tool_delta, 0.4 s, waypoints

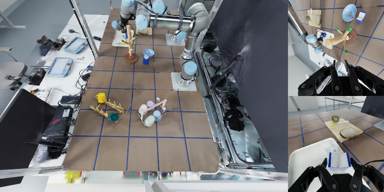R -189 935 1505, 37 70 61, 86 -1 -51, 83. L -175 586 1019, -29 85 45, 17 50 -85, 34. Camera 1015, 2 87 49, 100 -3 0

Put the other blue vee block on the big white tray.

R521501432500500500501 L500500500500500500499
